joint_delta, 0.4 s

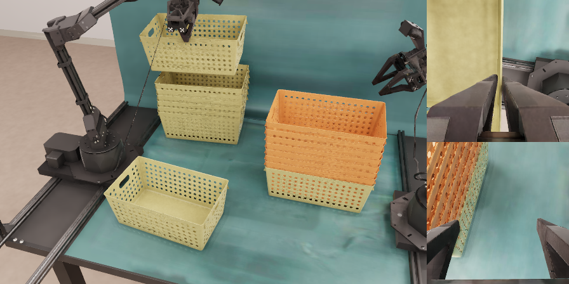R joints -88 -10 25 53 91 -105, 257 -295 264, -22 78 -59, 97 22 -8, 64. L joints 23 -10 -19 10 114 23, 150 221 400, 16 0 -99, -98 -9 -16, 2. Camera -789 -166 807, 75 26 -60, 30 -95 -4

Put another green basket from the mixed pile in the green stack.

R448526545481518388505 L597528522488446568498
